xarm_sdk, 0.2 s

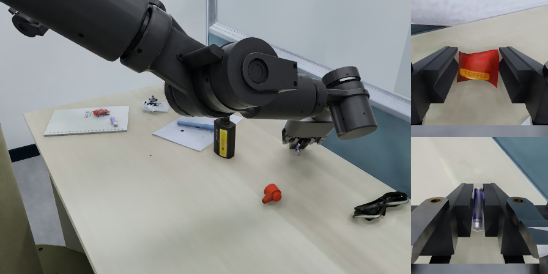R 675 -214 19, 35 57 -74, 85 -52 1, 9. L 687 91 17, 60 -16 -79, -26 -97 0, 40. Camera 64 -815 511, 44 75 -50, 86 -51 0
right.set_servo_cartesian([675.0, -214.4, 19.3, 179.6, -42.2, 58.8])
right.set_gripper_position(101)
left.set_servo_cartesian([686.7, 90.9, 16.8, -179.9, -38.1, -15.1])
left.set_gripper_position(439)

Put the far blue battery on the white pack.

right.set_servo_cartesian([674.0, -215.3, 24.3, 179.6, -42.1, 58.7])
right.set_gripper_position(0)
left.set_servo_cartesian([684.5, 91.4, 22.7, -180.0, -38.0, -15.0])
left.set_gripper_position(249)
